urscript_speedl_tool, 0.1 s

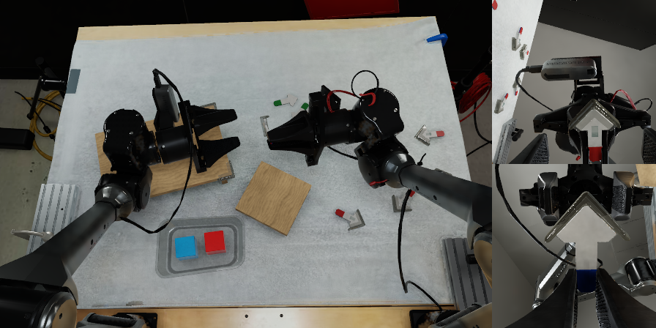R 35 628 284, -98 -2 -21, 5 95 -31, 12. L -40 645 310, 96 3 29, -6 -94 32, 59. Camera 837, -2 93 36, 100 2 0

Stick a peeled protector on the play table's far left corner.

speedl(in_tool([0.000, 0.000, 0.000, 0.00, 0.00, 0.00]), a=5) # right
rq_move(255) # right
speedl(in_tool([0.003, -0.005, -0.001, -0.02, -0.01, 0.03]), a=5) # left
rq_move(102) # left
